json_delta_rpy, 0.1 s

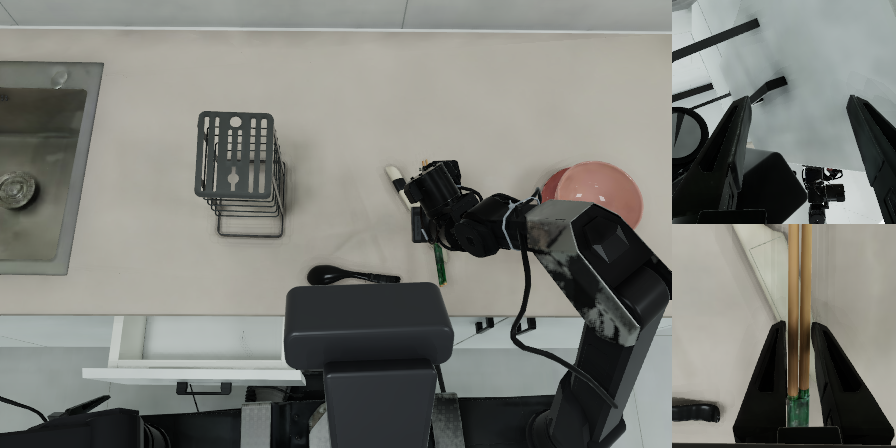R 329 -157 57, 39 0 -92, 1 -100 0, 12. L 36 428 -96, 53 -61 -59, 85 36 39, 56. Camera 28 32 939, 33 -2 -94, -3 -100 1

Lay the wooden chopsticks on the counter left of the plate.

{"right": {"position": {"x": 7.1, "y": -19.6, "z": -5.1}, "rotation": {"roll": 0.0, "pitch": -0.7, "yaw": 2.3}, "grip": 0.00}}
